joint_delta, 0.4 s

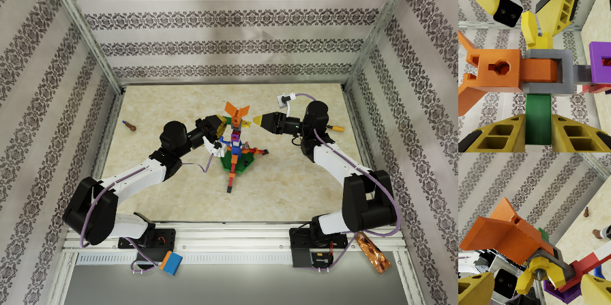R joints 11 81 46 33 -66 52, 320 -90 292, 22 97 -1, 56 -14 -82, 65. L joints -30 77 41 35 20 89, 324 29 280, 60 -80 -4, -5 1 -100, 19. Camera -173 -11 966, 49 2 -87, 0 -100 -2

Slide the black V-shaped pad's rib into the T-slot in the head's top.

R480478475472465495499 L500500500500500500481
